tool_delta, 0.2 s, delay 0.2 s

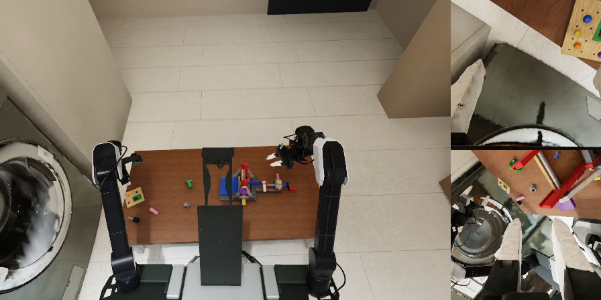R 179 923 577, -72 68 13, 50 64 -58, 26. L -498 1040 585, -9 97 21, 50 23 -83, 101. Camera 1455, -2 82 57, 100 2 0

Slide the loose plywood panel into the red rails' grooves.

R500500500500500500501 L502521513493499502501
